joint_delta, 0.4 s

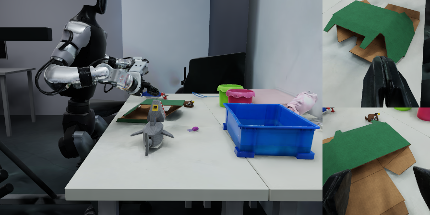R joints 3 -39 -3 -28 24 25 48, 236 -101 113, 50 78 -38, 84 -55 -3, 74. L joints 16 52 16 3 -35 -14 -79, 178 207 116, 36 -86 -37, -93 -38 -1, 0. Camera 307 -1138 272, -2 98 -20, 100 2 0

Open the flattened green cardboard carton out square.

R335524585626445515478499 L473529479520459502471500
